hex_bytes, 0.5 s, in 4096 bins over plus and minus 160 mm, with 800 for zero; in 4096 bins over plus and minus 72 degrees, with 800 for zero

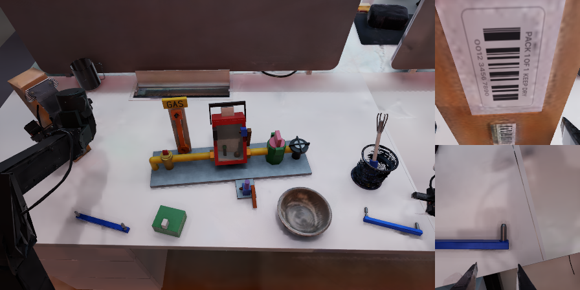R 477 610 282, 7 97 25, 96 0 -29, 27. L -468 513 546, -77 26 58, 60 0 80, 87. Camera 707, -3 77 63, 100 4 0

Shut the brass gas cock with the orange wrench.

800800800800800800ADD71093C3C67277DD53A00E
